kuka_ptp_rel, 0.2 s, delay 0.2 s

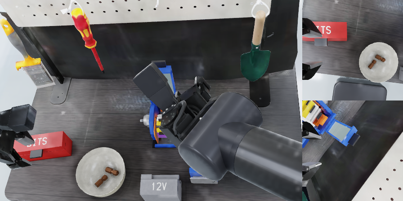R joints -56 -34 88 -89 -65 28 -43, 574 -102 184, 81 9 -58, 40 -80 44, 49. L joints -32 50 -55 -93 -10 39 -64, 437 291 117, 3 -18 -98, -98 -18 0, 50. Camera 154 -200 856, 49 23 -84, 12 -97 -19

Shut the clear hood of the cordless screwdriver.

R: PTP_REL {A1 2.83, A2 2.19, A3 -3.12, A4 1.02, A5 -1.88, A6 -5.29, A7 -3.13}
R: GRIP(50.3)
